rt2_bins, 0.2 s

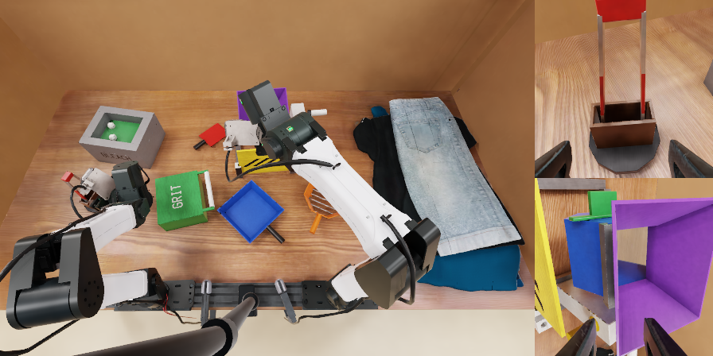R 367 -47 276, 69 12 -71, 71 7 70, 29. L 263 430 107, 29 87 -39, 94 -33 -4, 59. Camera -48 -50 805, 46 0 -89, 0 -100 0

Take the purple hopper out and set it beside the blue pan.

0 128 128 127 128 129 128 178 128 128 128 128 128 128 94
